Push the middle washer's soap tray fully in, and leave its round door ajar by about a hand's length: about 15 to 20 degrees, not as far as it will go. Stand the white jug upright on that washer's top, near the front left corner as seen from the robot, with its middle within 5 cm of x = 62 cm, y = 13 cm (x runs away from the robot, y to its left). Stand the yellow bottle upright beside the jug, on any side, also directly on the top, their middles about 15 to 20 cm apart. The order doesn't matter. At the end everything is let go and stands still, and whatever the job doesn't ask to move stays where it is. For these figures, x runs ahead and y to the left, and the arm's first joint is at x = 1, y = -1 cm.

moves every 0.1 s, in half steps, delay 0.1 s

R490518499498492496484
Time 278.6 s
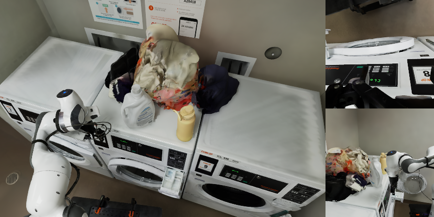C556 R410760371514598485409519536087e412692262

R480536497496482492484
R468560496491470487488
R462578498491462483500
R470568500491466485500
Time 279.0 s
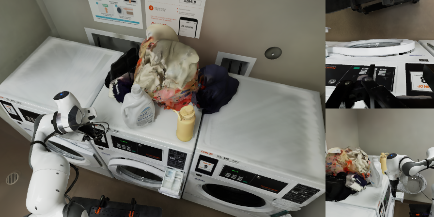C556 R406765370518597484407522529071e412692263

R472570500491464485500
R472572500491460485500
R478560501493466486500
R474566500493464486500
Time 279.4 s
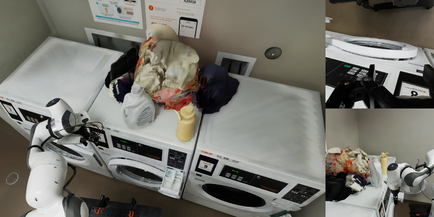C556 R400776370528594483405530511072e411692267

R470570500491460485500
R476558501493466486500
R472564502493464484500
R470570502491460485500
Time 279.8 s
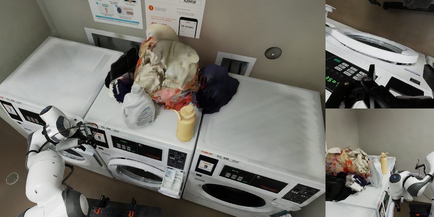C556 R395785369537591484407537494072e410692271

R476560503493466486500
R472568502491464487500
R472572504491460485500
R478560505491466487500
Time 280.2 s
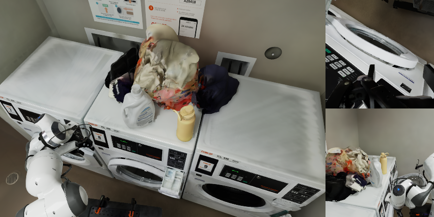C556 R390795368546588487413543477072e409693276

R478568505491464487500
R478574507489460485500
R485560509491466489500
R484570507491464487500
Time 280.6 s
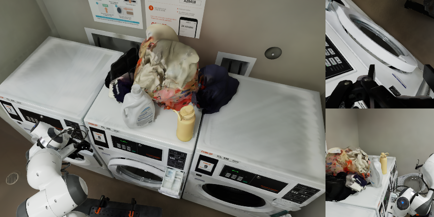C556 R387805368554583492421547460072e407694283

R485576509489460485500
R489562509491466489500
R489572509491464487500
R491578511489462487500
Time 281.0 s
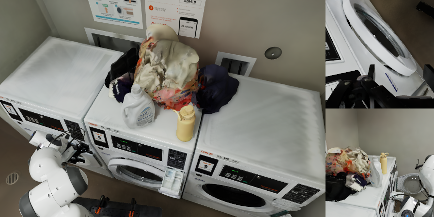C556 R384816368561579497433550445072e405696290

R495562510491468489500
R497572508489464487500
R499578512489462487500
R499564512491466489500
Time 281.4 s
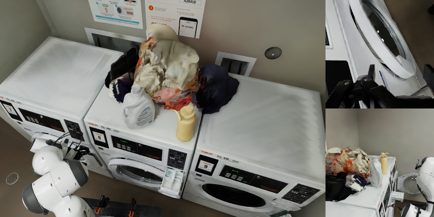C556 R384826369566575504447551433072e403700298

R501574510491466487500
R505578514489462487500
R505566512491468489500
R509576511489466489500
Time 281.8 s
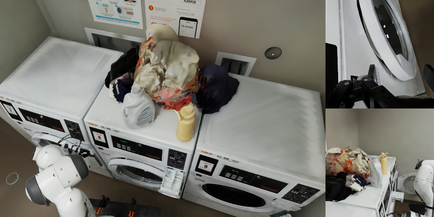C556 R384837370570570513463551422072e401704306

R513580515489462487500
R511568515491468489500
R513576513489466487500
R513582515489462485500
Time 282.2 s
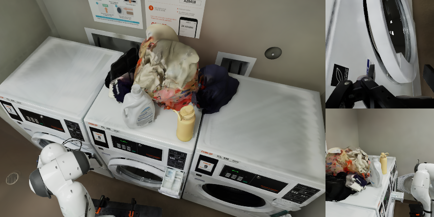C556 R386848371572566521480549415072e399709313

R511568515491466489500
R517574517489464487500
R523578521489462485500
R521560521491468489500
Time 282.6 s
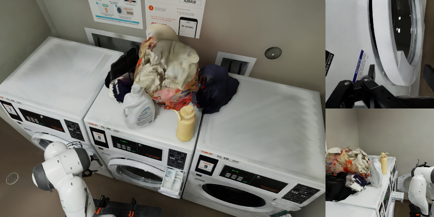C556 R388859373572562531498546411072e396716320

R529564522492478493500
R534562526494484494500
R536560532496488496500
R530552532498492498500
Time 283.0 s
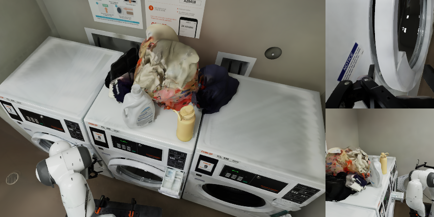C556 R393868374571560537511542410072e395722325

R526546530
R522536529
R520530527
R517524523
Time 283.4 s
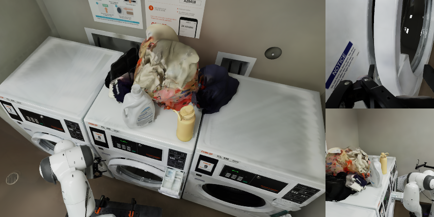C556 R398874377571559538514541410072e395726329

R515522521
R513520519
R513518519
R513518517
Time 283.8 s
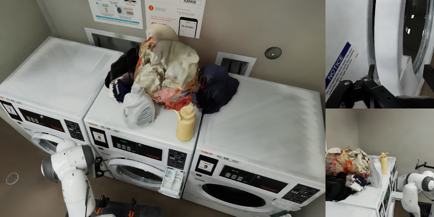C556 R400877379571559538515540410072e395728330

R513518517
R511516515
R507512514
R503508512
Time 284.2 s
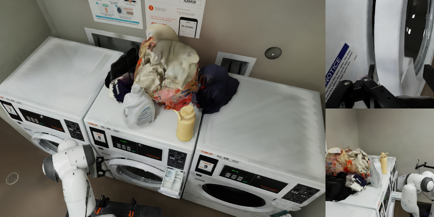C556 R402878380571559538515540410072e396729331

R501506510
R501506510
R502504508
R502504506
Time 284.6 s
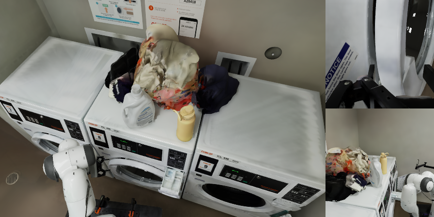C556 R402879381571559538514541410072e396730331

hold
hold
hold
hold
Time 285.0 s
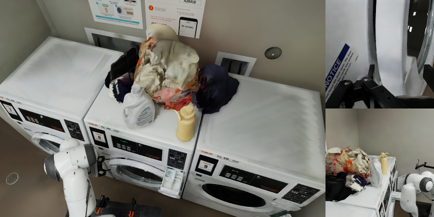C556 R402879381570560538513542410072e397730332

hold
R504506504
R509514509
R513522513
R515526517
R517528513
R517526509
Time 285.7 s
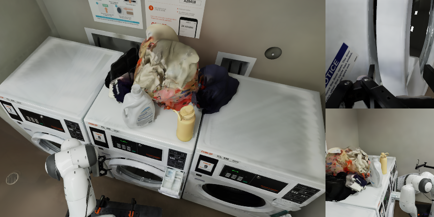C556 R404882383570560538514542410072e397732333

R516522501
R514520497
R511516489498500502500
R507514484496500502500
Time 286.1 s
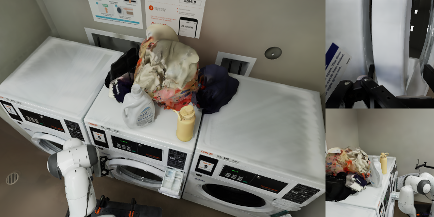C556 R406885383570560538514542410072e397735335

R500508468490502503500
R497506452486504503500
R489500425476506503500
R484494401470510506500
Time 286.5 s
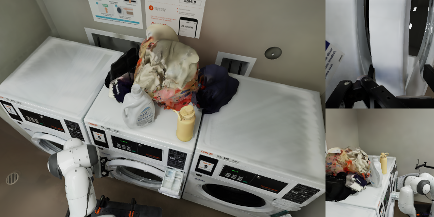C556 R405887381569562537513540409072e397735335

R486490405470510504500
R488482399468510504500
R490476396466510504500
R493474412470508504500
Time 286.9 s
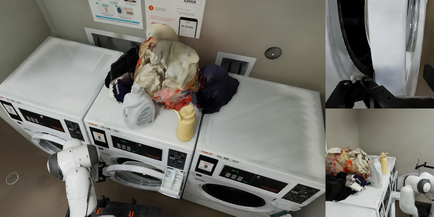C556 R402888370569567526508530405072e398733334

R494470410470508502500
R497470412470506502500
R497470414470506502500
R497470420474506502500
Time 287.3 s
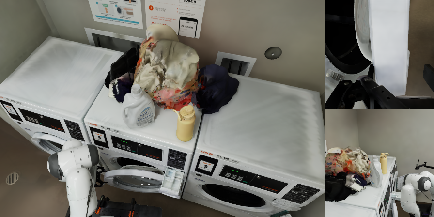C556 R400887359569571515503518402072e399731333

R500472430476504501500
R502472442480504501500
R503474450482502501500
R504474462484502501500
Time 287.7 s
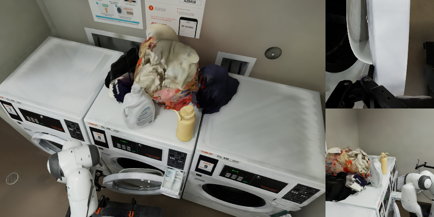C556 R398887350568573507500509400072e401729332

R504476464486502499500
R504476466486502499500
R504476466488502499500
R506476464486502499500
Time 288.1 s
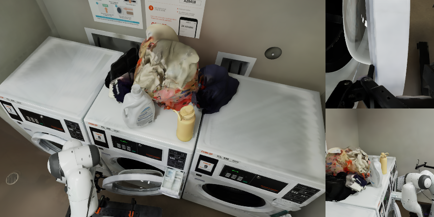C556 R398886347568573503499505400072e401729332

R506476468488500499500
R506476472490500499500
R507476478492500498500
R507476482492500498500
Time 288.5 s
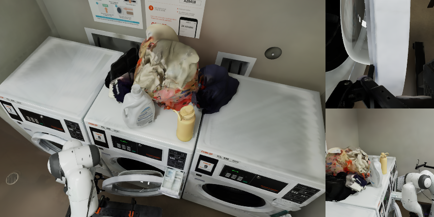C556 R398886345568573501498503400072e401729332

R507476484492500498500
R507476486492500498500
R507476486494500498500
R507478488
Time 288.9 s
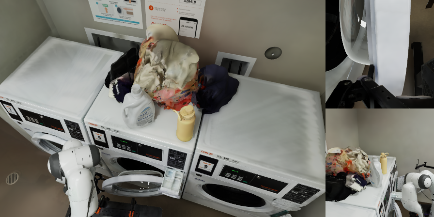C556 R398886344568573500498501400072e402728332

R507482492
R506488494
R504496498
hold
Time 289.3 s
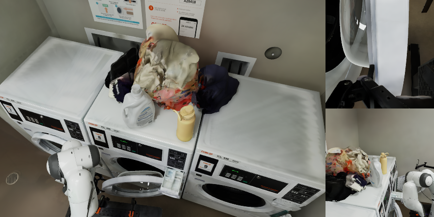C556 R399883342568573499498500400072e402726330

R500504502
R498504502
R498504502
R498504502
R498504502
R498504502
R498504502
R498504502
R484478507
R471454510
R491428513504516504500
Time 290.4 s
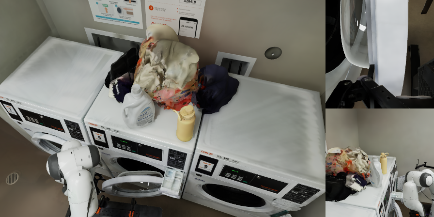C556 R398882342568573498498500400072e403725330

R521408517510530507500
R561396518517540511500
R593392514519546513500
R605394506519548517500
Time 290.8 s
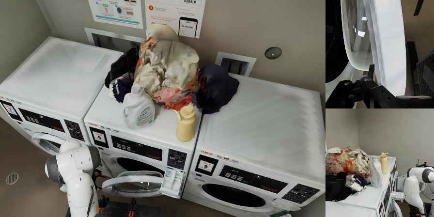C556 R399872345566574491483504402072e406717324

R606394499521548517500
R602396496521546517500
R598400494523546515500
R597406488525546514500
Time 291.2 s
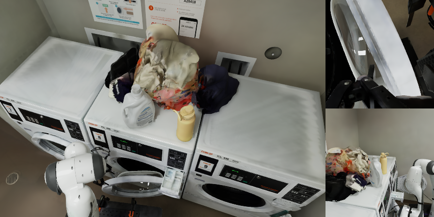C556 R415858347558579480457509410072e415705310

R599414486525546514500
R597426480525544514500
R595434476525542514500
R575450477521532511500
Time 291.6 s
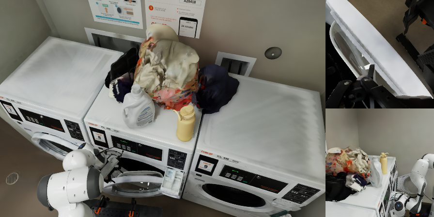C556 R429847346547584474436513425072e417697294

R573458473521532511500
R570462472521532511500
R565468474519530511500
R570470472519530511500
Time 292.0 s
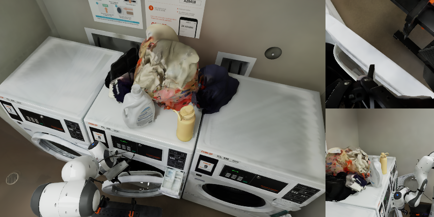C556 R441841342539588472422515439072e417693282

R574474467521532511500
R568478470521530509500
R572480465521532509500
R574480461521532509500
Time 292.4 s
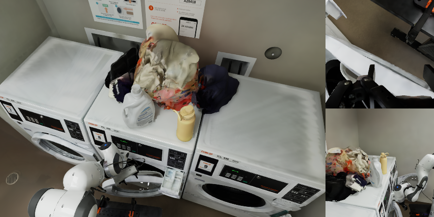C556 R452838337530591472413515454072e417692275

R570482464519530509500
R574484463521530509500
R576484463521532509500
R570486466520530507500
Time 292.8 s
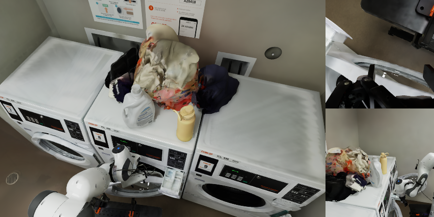C556 R463836331522594473405513470072e418692270

R572488463521532509500
R574490463521534509500
R568494466520530507500
R574498465520532507500
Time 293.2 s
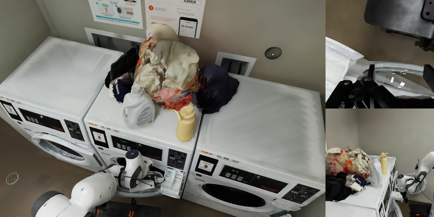C556 R474835325513596476401510488072e419691267

R578500465520534507500
R574502469518530505500
R580508469516532505500
R584514471516534507500
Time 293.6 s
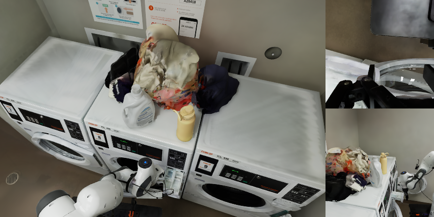C556 R484835318506598481400507506072e421692266

R582518473516532507500
R588526470514530505500
R592534470512528505500
R573530479510520501500
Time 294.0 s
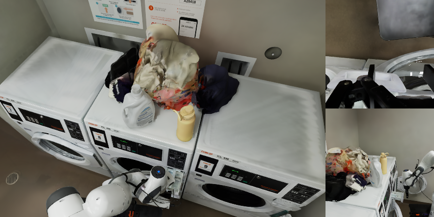C556 R494837312498599488403501523072e426692268

R568544494508512500500
R564554506508504498500
R556546529512502493500
R551534543515500491500
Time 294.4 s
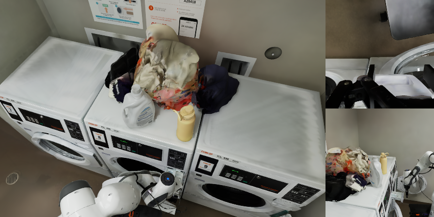C556 R502842311496600492405498530072e433693273

R546518559519500491500
R542506572523498489500
R543500585527498488500
R544500593529498486500
